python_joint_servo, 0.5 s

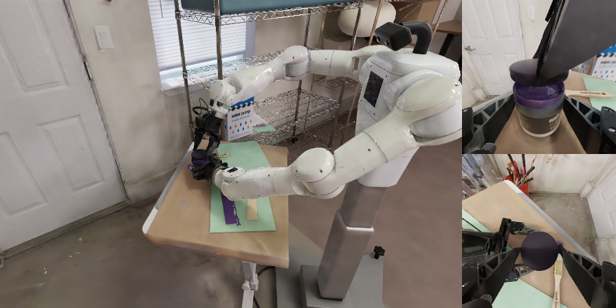R joints -4 -68 -16 -53 79 41 20, 631 -62 103, 36 35 -87, 71 -70 1, 70. L joints 38 -79 -6 -36 -62 -16 -15, 631 -59 38, 67 -70 -24, -73 -69 0, 73. Camera 386 803 666, 11 -83 -54, -99 -13 0
right.servo_j([-0.064, -1.182, -0.282, -0.928, 1.387, 0.716, 0.346])
right.gripper.move(0.070)
left.servo_j([0.656, -1.383, -0.109, -0.635, -1.087, -0.288, -0.266])
left.gripper.move(0.073)

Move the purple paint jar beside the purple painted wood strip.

right.servo_j([-0.089, -1.194, -0.292, -0.904, 1.383, 0.689, 0.348])
right.gripper.move(0.055)
left.servo_j([0.656, -1.381, -0.109, -0.637, -1.087, -0.288, -0.265])
left.gripper.move(0.055)
